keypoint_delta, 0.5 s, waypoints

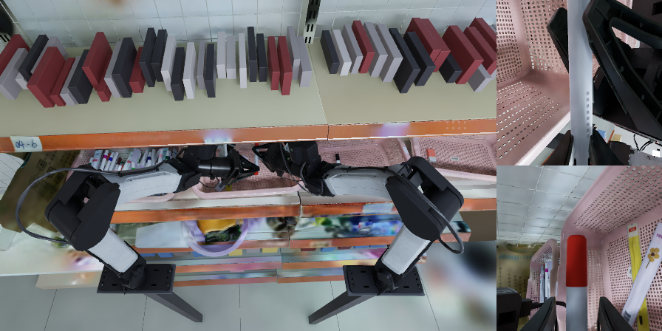R 23 722 521, -72 36 60, 42 91 -4, 27. L 9 720 455, 89 41 19, 42 -91 1, 11. Camera 867, -1 84 55, 100 1 0

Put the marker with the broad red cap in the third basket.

R499500501512524500489475502 L500500500508483500490521499
